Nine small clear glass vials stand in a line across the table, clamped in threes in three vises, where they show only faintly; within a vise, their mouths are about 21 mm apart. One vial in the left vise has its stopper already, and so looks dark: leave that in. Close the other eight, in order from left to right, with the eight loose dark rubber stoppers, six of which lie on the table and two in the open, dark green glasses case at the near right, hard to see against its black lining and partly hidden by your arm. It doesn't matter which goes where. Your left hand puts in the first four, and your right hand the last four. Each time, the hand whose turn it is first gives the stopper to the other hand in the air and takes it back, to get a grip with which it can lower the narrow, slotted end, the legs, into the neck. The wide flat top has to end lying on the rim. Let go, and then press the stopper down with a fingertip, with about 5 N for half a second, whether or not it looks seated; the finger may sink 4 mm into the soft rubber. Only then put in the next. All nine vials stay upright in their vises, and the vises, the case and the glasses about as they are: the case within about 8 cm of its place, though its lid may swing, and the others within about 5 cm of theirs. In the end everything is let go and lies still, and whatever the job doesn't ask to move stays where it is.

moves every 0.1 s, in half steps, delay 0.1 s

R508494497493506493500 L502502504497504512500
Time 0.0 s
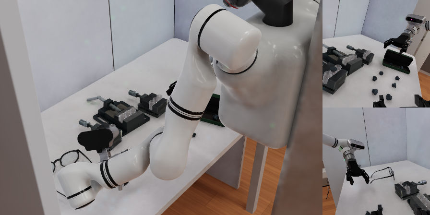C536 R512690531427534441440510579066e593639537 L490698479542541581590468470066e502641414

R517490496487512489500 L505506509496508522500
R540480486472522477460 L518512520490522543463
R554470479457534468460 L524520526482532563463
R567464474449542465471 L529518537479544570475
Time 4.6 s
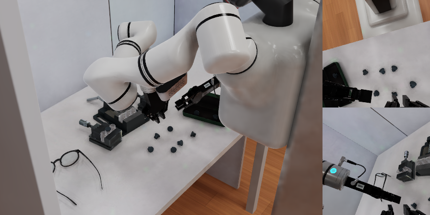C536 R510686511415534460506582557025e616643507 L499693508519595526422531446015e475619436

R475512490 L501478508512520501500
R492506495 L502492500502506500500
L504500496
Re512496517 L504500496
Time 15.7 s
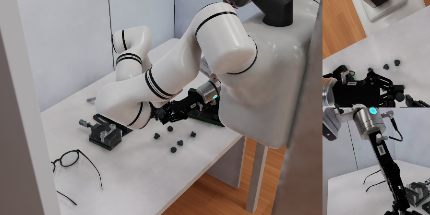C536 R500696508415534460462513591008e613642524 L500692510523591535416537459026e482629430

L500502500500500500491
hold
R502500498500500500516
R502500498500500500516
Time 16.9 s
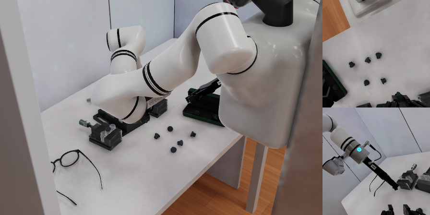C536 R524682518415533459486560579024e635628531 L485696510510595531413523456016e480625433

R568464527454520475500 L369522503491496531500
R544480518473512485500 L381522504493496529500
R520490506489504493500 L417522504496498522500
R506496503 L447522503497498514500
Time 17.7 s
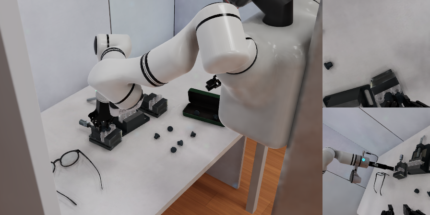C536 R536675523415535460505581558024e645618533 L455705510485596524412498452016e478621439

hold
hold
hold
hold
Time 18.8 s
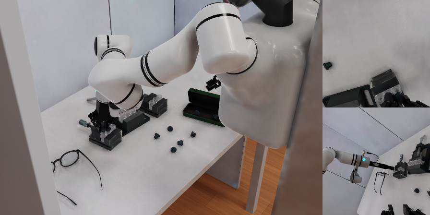C536 R536675523415535460506581558024e645618533 L455705510484596524412498452016e478621439

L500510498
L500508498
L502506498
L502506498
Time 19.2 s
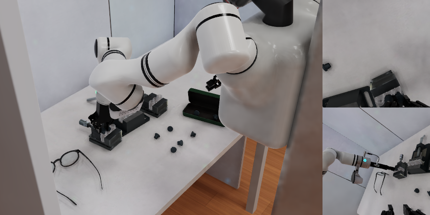C536 R536675523415535460506581558024e645618533 L455706510484596524412498452016e478622439

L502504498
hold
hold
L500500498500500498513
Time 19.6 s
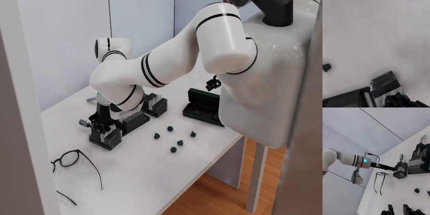C536 R536675523415535460506581558024e645618533 L455707510484596524412498452016e478622439

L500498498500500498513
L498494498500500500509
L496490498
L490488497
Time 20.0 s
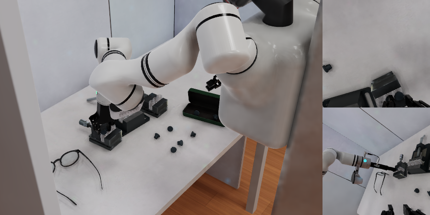C536 R536675523415535460506581558024e645618533 L456707510485596524412498453028e478622439

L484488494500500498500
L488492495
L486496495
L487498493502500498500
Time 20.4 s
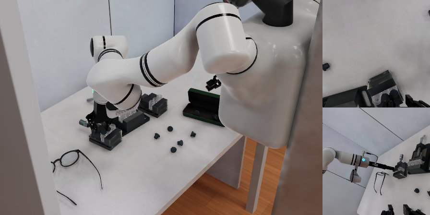C536 R536675523415535460506581558024e645618533 L454705509486596524412499453028e477621438

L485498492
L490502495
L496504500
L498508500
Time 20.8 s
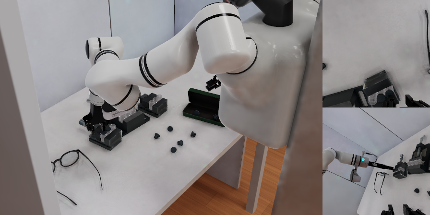C536 R536675523415535460506581558024e645618533 L451705508486596525412499452028e477621437

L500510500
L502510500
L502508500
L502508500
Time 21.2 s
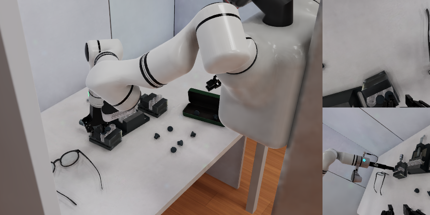C536 R536675523415535460506581558024e645618533 L451707508486596525412500452028e477621437

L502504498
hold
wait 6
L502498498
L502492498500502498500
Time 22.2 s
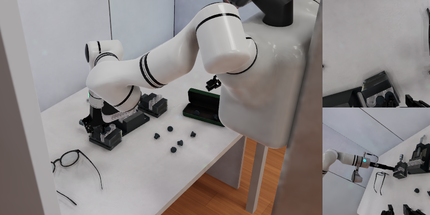C536 R536675523415535460506581558024e645618533 L451707508486596525412500452028e477621437

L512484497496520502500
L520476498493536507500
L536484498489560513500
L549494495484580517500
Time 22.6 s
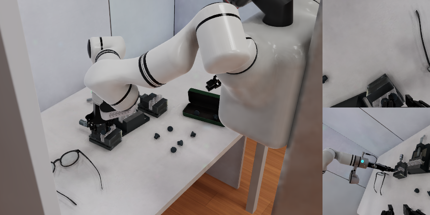C536 R536675523415535460506581558024e645618533 L455705507488596524404495472028e476620437

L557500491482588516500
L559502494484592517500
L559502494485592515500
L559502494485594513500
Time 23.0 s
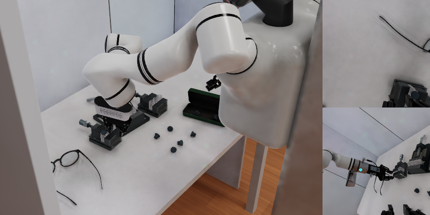C536 R536675523415535460506581558024e645618533 L467706505490598519409484539028e475618438

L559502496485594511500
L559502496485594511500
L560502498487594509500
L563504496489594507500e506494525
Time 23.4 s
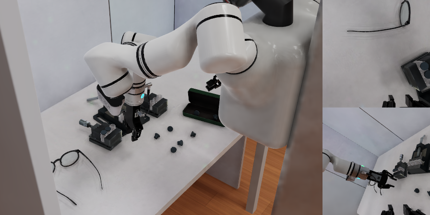C536 R536675523415535460506581558024e645618533 L479707503493599512459486590028e474615443

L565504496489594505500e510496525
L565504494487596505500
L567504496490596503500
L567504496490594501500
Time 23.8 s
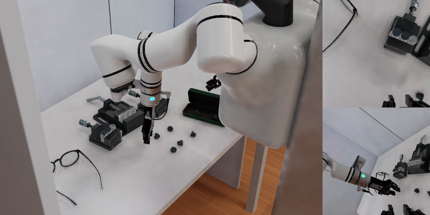C536 R536675523415535460506581558024e645618533 L492708502496600507530494595028e476613448

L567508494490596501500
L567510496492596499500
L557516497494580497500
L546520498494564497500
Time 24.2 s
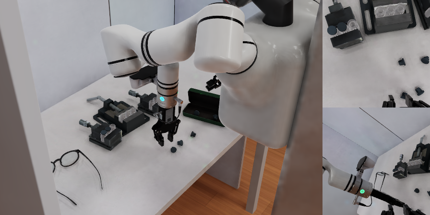C536 R536675523415535460506581558024e645618533 L505711500499600502585500553028e479611455

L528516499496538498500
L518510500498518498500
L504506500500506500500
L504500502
